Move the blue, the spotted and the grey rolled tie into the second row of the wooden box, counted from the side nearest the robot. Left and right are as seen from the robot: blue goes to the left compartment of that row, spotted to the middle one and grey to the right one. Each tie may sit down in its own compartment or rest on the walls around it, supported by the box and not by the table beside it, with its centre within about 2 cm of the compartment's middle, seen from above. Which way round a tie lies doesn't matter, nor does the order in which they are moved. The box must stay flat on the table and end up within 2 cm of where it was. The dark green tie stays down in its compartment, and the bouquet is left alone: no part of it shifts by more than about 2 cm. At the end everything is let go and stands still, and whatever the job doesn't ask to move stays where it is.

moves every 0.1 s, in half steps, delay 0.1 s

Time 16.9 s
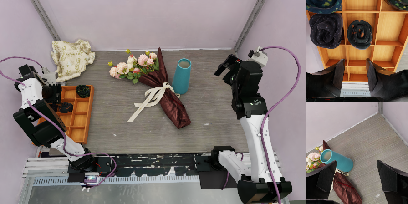C561 R579652379522528594590532470086 L375709371497595530600503502046

L513514493451500491518
L514514487451498491500
L511510494456500492500
L515520495466502492500
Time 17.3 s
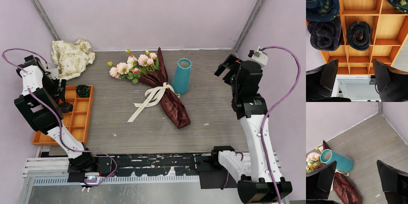C561 R579652379522528594590532470086 L375709375499599513600501502069

L517526482474500493500
L511524484483500495500
L507524495489500498500
L506530501489500498500
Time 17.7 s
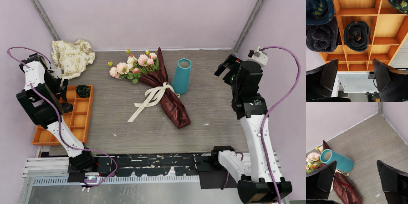C561 R579652379522528594590532470086 L376711375501600504600499502069

L506530501491500498500
L506528501491502498500
L504522501493502497500
L502520500494502499500
